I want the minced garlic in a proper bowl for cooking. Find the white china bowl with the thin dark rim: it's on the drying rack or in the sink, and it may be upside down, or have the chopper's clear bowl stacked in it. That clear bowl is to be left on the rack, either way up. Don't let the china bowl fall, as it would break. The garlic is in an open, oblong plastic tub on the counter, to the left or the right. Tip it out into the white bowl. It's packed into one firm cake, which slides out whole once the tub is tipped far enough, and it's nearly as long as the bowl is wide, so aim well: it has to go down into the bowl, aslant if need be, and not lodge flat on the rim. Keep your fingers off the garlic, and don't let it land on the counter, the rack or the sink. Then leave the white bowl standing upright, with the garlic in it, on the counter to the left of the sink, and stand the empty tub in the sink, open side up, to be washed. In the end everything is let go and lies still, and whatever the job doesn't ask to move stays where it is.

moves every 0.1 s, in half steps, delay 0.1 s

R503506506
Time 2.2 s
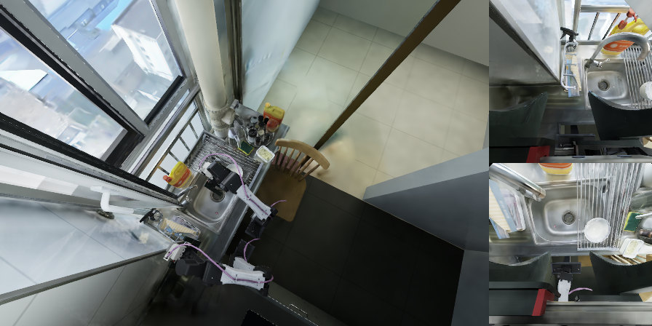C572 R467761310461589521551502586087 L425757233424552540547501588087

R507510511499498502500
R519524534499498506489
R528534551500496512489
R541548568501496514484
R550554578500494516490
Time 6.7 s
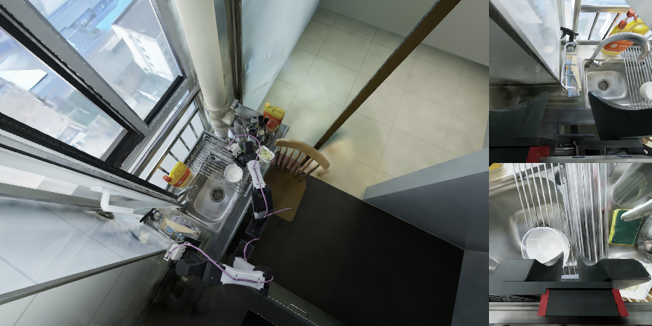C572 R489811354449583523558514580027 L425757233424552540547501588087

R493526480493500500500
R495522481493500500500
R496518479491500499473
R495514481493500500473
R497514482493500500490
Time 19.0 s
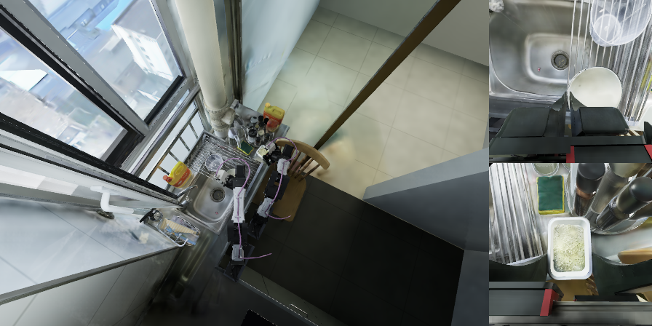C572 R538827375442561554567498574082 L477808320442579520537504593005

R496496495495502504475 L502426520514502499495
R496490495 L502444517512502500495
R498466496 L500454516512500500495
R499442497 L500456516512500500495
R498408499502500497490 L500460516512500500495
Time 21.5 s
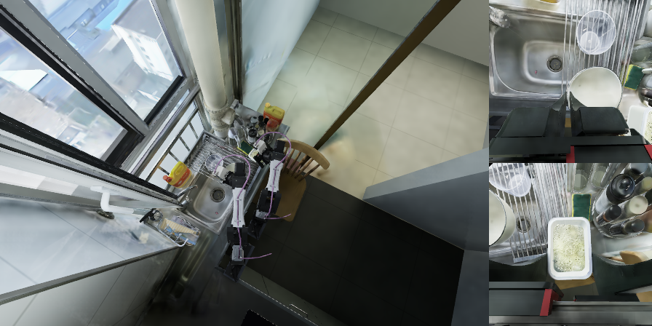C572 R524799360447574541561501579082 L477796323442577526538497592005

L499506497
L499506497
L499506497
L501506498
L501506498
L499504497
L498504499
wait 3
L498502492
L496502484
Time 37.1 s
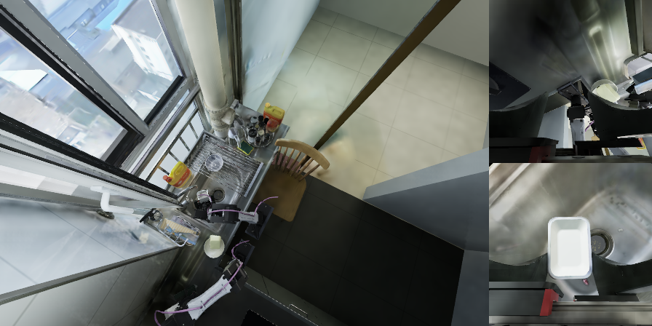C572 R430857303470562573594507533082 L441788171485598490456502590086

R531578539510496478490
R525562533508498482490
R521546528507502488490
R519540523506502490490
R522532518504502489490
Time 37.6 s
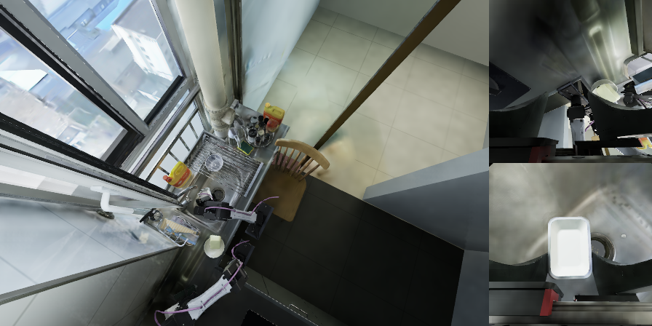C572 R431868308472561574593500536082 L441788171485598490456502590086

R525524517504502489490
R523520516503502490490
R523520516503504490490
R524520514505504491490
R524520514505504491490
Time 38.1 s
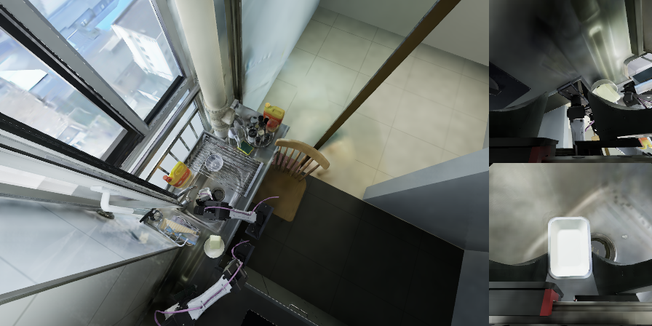C572 R430869308472561574593499536082 L441788171485598490456502590086

R525516512505504491490
R519506511504504493490
R512502507
R510502503
R508502502
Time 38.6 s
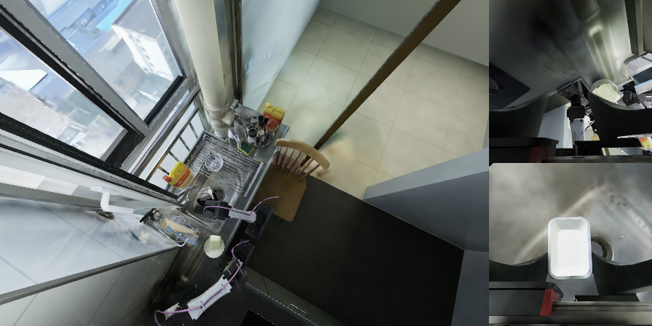C572 R433871310475560576594495535082 L441788171485598490456502590086

R506502501
R505502499
R505502499
R504502498
R504502498
hold
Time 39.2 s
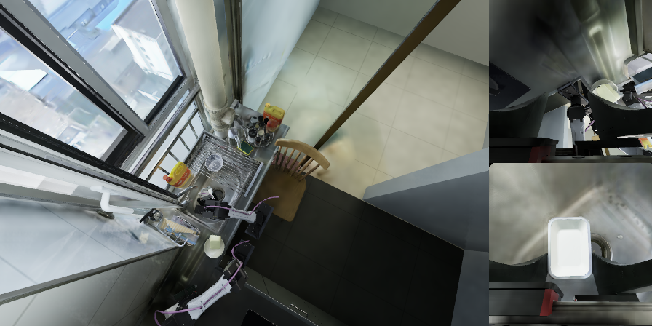C572 R433872310476560576594494534082 L441788171485598490456502590086

hold
hold
R501502498500498500514
R501502498500498500506
R503502499500498500505
hold
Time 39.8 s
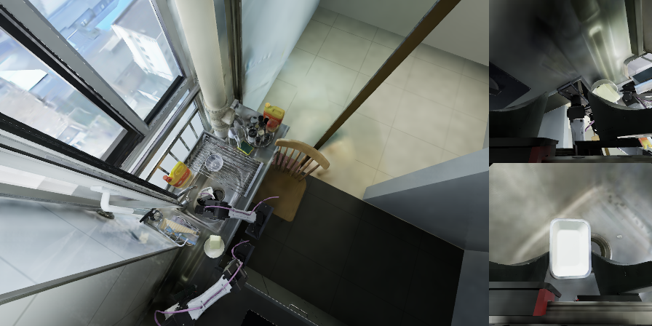C572 R434872310476560576594494534087 L441788171485598490456502590086

hold
hold
R499496497
R500492496
R501476491499502502500
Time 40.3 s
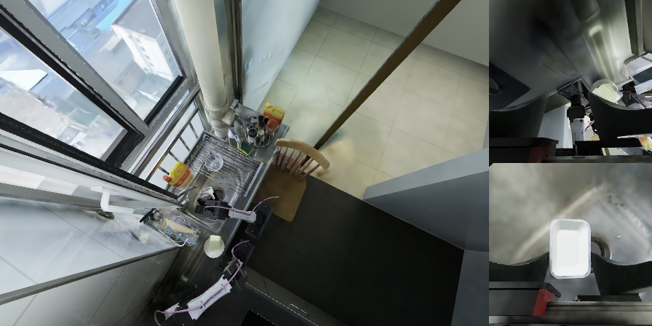C572 R434872310476560576594494535087 L441788171485598490456502590086

R501458487
R496426479498502508500
R483398474498502515500
R483378462490500517500
R494372455480500514500
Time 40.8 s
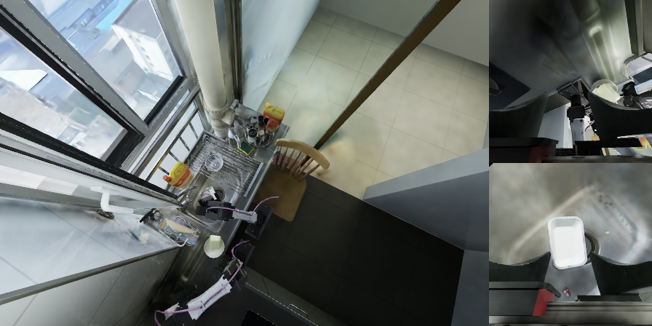C572 R439865307480563575593488535087 L441788171485598490456502590086

R504366449472500512500
R505364443467500513500
R509366441466500515500
R507366440466500515500
R496374444469502517500
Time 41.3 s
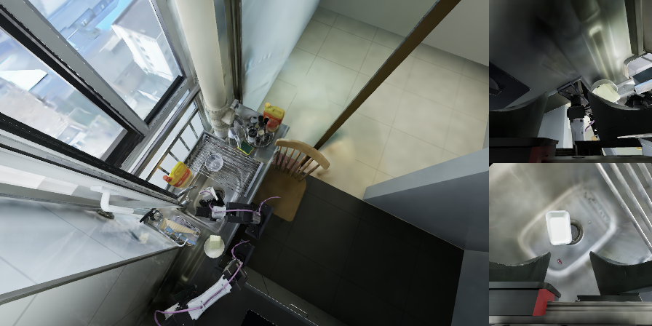C572 R449841299486576564592486536087 L441788171485598490456502590086

R484378451472502521500
R481398461477502519500
R483414469483502518500
R476440477487502518500
R475456483492502518500
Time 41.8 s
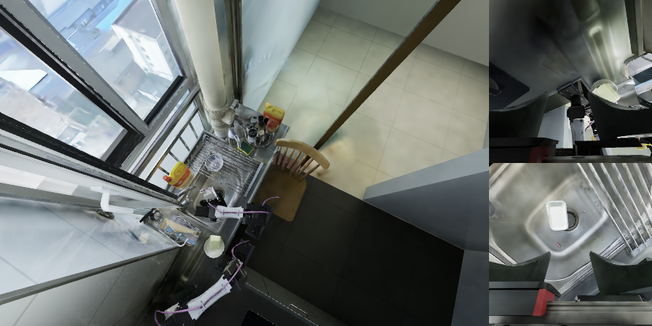C572 R453824293488583554592490537087 L441788171485598490456502590086

R473466487493500517500
R477468489495500516500
R476466490496502514500
R477466491496502514500
R479472492497500512500
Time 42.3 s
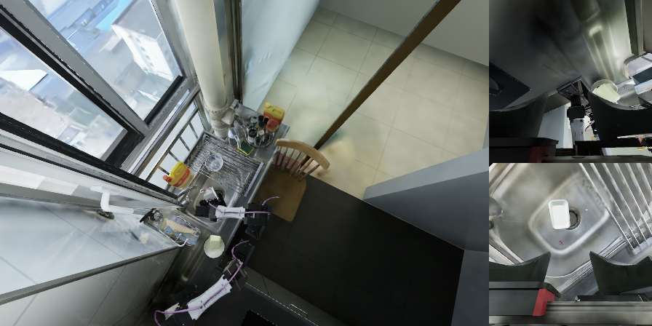C572 R452822292486584552593493537087 L441788171485598490456502590086

R487484495498500508500
R495494497
hold
hold
hold
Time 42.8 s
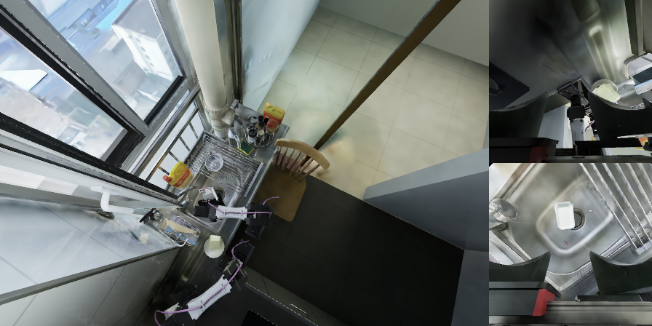C572 R450819291482584551593498537087 L441788171485598490456502590086

hold
hold
hold
hold
hold
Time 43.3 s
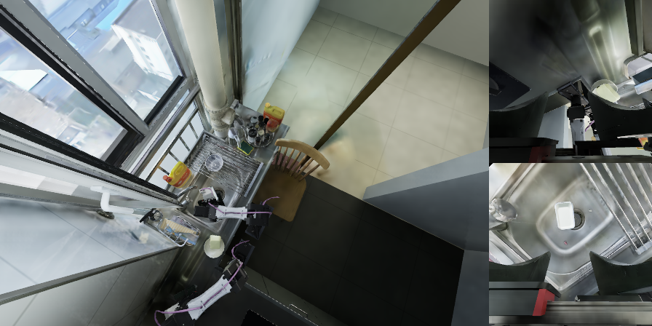C572 R450819291482584551593498537087 L441788171485598490456502590086

hold
hold
hold
hold
hold
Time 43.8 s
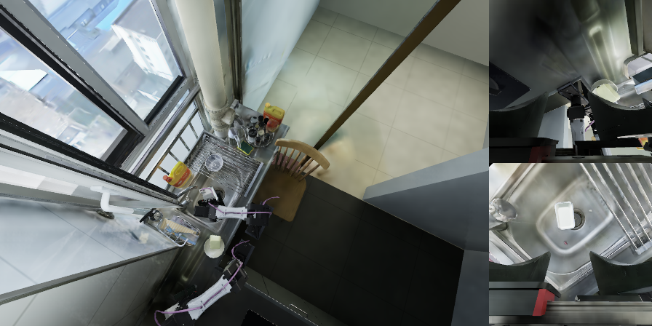C572 R450819291482584551593498537087 L441788171485598490456502590086

done
